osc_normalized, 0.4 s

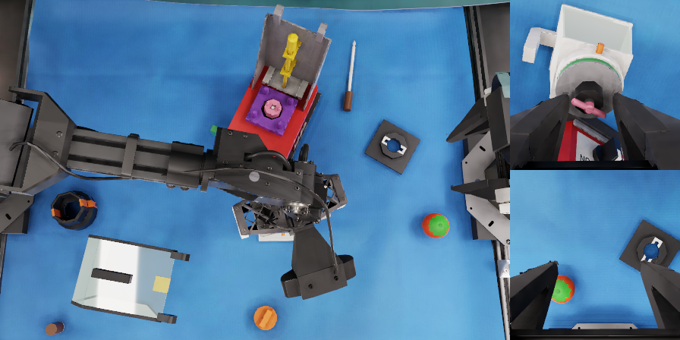R -10 -267 226, 0 50 -87, 100 0 0, 59. L -63 -49 110, 1 1 -100, -31 95 1, 30. Camera -153 3 790, 22 -1 -97, 1 -100 1

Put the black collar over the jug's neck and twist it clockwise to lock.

[0.000, 0.000, 0.000, 0.000, 0.000, 0.000, -0.76, -0.033, 0.215, 0.375, 0.000, -0.002, 0.250, -0.98]
